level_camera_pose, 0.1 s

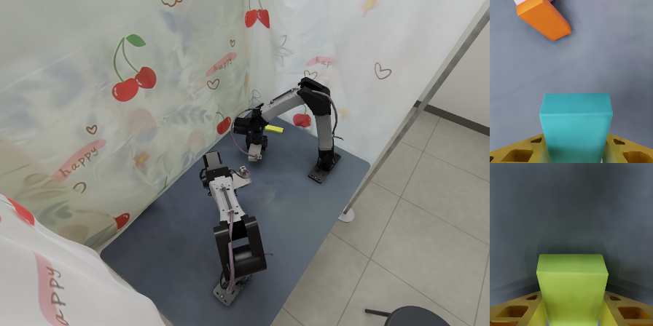R 56 906 787, 3 98 21, -99 0 12, 30. L -68 803 486, 10 91 40, 47 31 -83, 29. Camera 919, 0 79 61, 100 0 0
R514727447503598521401500512030 L483701372510591540547531417029

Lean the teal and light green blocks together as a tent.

R514726447502598521401500512023 L484701372512590542549531418022
